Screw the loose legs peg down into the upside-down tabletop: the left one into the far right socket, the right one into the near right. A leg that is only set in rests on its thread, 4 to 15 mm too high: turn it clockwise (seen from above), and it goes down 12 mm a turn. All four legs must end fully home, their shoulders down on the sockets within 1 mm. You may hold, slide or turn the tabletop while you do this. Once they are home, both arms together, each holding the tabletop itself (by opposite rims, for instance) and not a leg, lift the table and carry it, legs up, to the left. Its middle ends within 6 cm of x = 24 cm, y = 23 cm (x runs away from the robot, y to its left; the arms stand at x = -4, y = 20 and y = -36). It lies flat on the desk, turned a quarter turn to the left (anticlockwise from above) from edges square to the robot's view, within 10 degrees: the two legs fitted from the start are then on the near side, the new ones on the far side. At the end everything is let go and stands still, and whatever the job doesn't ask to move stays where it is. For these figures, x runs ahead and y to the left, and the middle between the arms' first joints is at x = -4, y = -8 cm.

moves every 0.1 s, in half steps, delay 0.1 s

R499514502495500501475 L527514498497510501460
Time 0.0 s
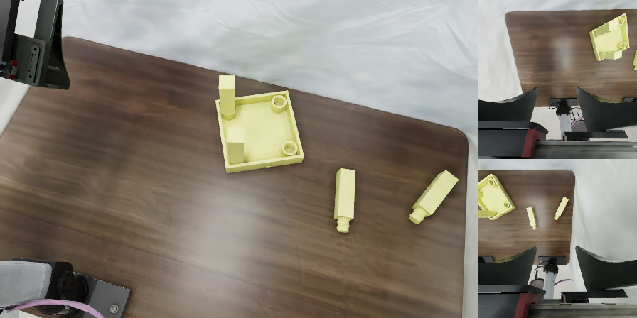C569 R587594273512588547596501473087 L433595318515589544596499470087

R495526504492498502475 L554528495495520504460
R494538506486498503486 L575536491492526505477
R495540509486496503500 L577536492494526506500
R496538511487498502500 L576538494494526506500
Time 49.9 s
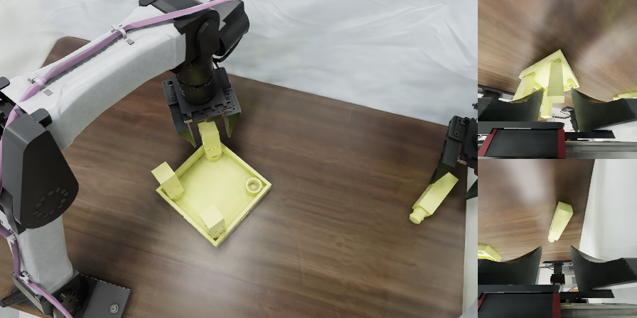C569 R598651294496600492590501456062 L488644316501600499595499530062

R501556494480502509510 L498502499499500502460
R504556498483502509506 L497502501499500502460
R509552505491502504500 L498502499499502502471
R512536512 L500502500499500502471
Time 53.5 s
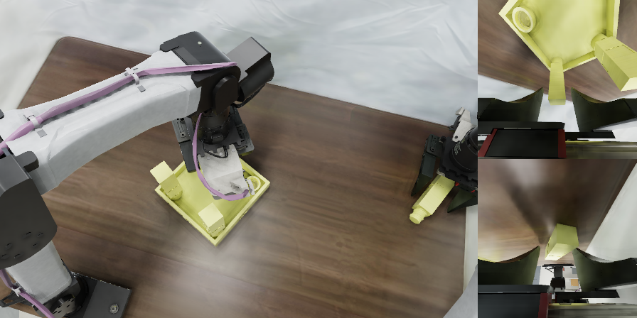C569 R598668292490598481589500455072 L487646318497600502405498468062

L507500488496504495500
L508496491497454493500
L506494494499406495500
L505494496499366495500
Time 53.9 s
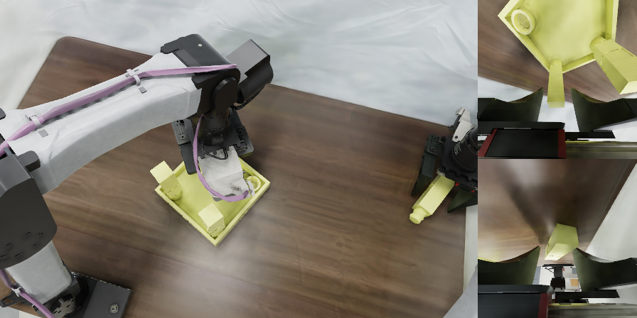C569 R598668292490598481589500455072 L486646317498600501408498461062

L510498499499346495500
L507508492495336497500
L505508491494330499500
L504506493495328497500
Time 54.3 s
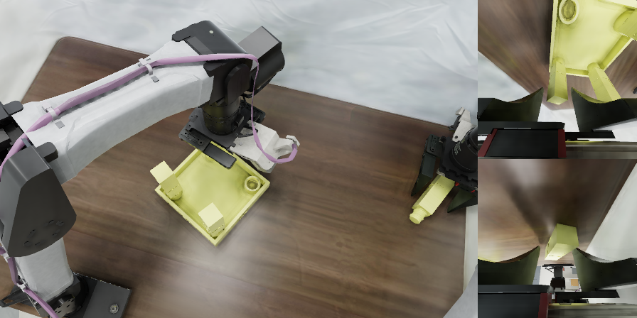C569 R598668292490598481589500455072 L487645317499600502454501411062

L504506498497326498500
L503506499497324498500
L508506498497326498500
L508506498497326498500
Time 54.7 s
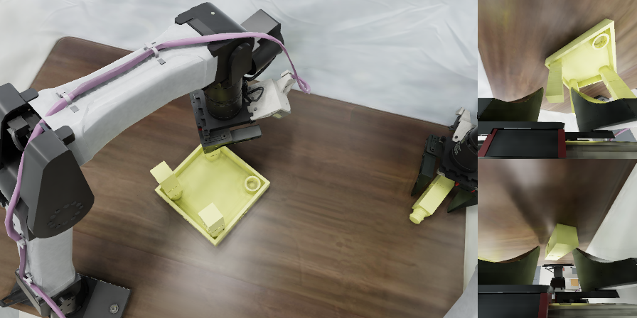C569 R598668292490598481589500455072 L486645317500600501534501406062

L512506500497326498500
L512506503497326498500
L512506503496326500500
L509504501496346500500
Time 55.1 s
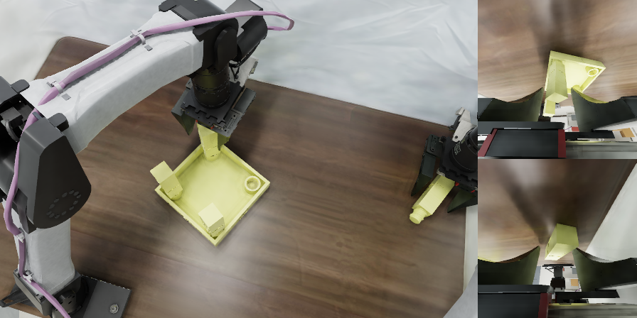C569 R598668292490598481589500455072 L486645316500600501592500462062

L507502500496364500500
L507494504501408498500
L508490507504444498500
L505492508504470498500
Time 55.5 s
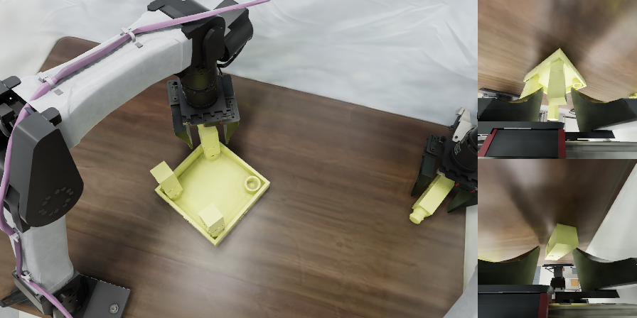C569 R598668292490598481589500455072 L487646315499600498598502519062

L501494505501482498500
L500494504501488498500
L498494503501490498500
L497494505502492501500
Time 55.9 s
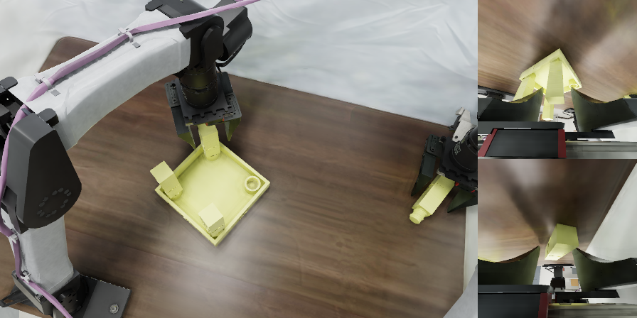C569 R598668292490598481589500455072 L487646316499600499596501527062

L498496503
hold
hold
hold
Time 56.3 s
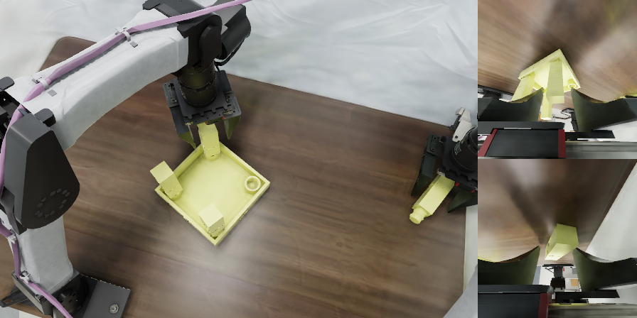C569 R598668292490598481589500455072 L487645316500600499595501530062

L498498503501498498500
L498498503501494498500
L496498502500490500500
L497498501500490500500
L497498501500488500500
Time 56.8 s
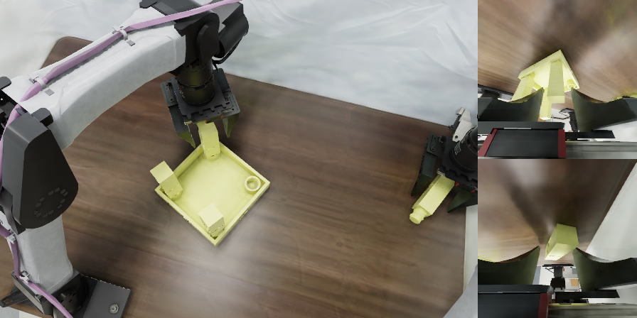C569 R598668292490598481589500455072 L487645317500600499594500533062

L496498500500488500500
R500500500500500500460 L496500500500490500460
R500500500500500500460 L497502498498494499460
R500500500500500500460 L498504496497498501460
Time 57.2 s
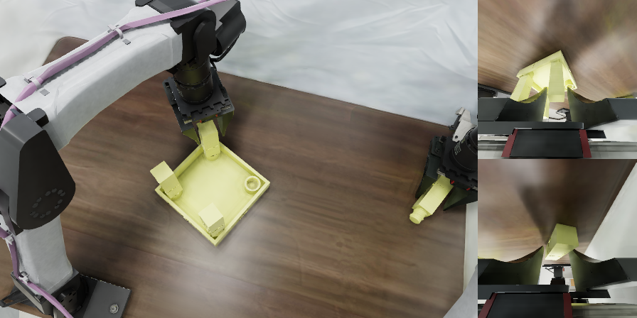C569 R598668292490598481589500455043 L487644317501600500593499538037

R500500500500500500467 L498506496497500501472
R500500500500500500472 L498506496499500502472
R501500498500500500472 L498506496499500502472
R500500500500500500472 L498504496
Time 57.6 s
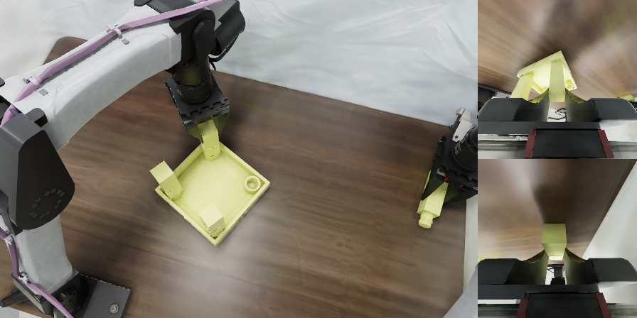C569 R598668293490598481589500455029 L487644317501600500592499539029

R500470500 L500508496497508501490
R498440499 L503512495497516501490
R499430502 L503512495499520502490
R488432504510492494490 L501512494499564502490
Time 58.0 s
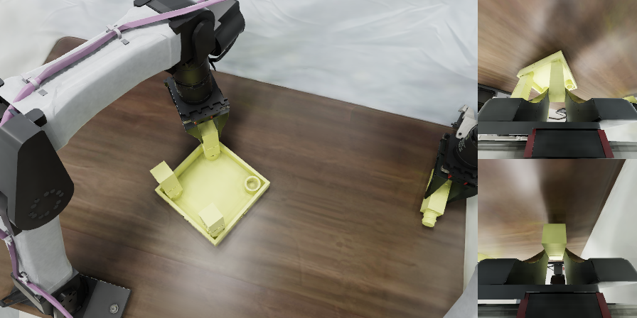C569 R598664293490597480589500455029 L487644317501600500593499537030

R476432505518486490490 L503512495501606503490
R467434501523480488490 L504512498501640503490
R459438499526476488490 L508512502501658503490
R457454493524474491490 L507512504501666503490
